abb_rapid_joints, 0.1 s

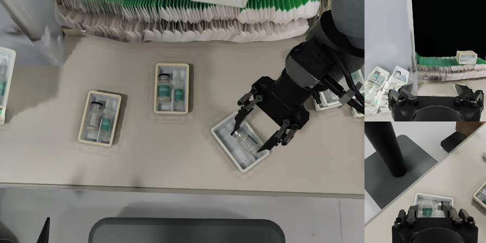R joints 29 60 -105 74 33 22 -54, 419 -105 63, -33 32 -89, 69 72 0, 52. L joints 126 -75 -37 -136 -9 -2 1, 289 208 222, 94 -16 -30, -16 -99 0, 89. Camera 288 -3 714, 23 1 -97, 1 -100 -1
T_ROB_R: MoveAbsJ [29.1,59.9,-105.0,73.8,33.0,21.8,-54.0], vmax, fine, tool0;
T_ROB_R: g_MoveTo 51.5;
T_ROB_L: MoveAbsJ [126.2,-75.0,-36.6,-136.0,-8.7,-1.6,1.1], vmax, fine, tool0;
T_ROB_L: g_MoveTo 89.4;

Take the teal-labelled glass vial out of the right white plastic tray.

T_ROB_R: MoveAbsJ [33.2,60.4,-107.0,81.4,25.5,16.2,-50.7], vmax, fine, tool0;
T_ROB_R: g_MoveTo 41.3;
